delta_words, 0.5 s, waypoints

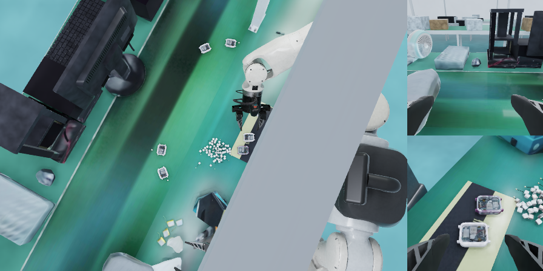R 187 1271 232, 3 69 -72, -100 0 -4, 62. L -63 1081 -231, -88 26 40, 41 0 91, 82. Camera 1336, 0 99 15, 100 0 0

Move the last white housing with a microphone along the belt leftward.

R left 32 up 11 away 2 tipnear 4 cw 11 tipleft 2 open 1
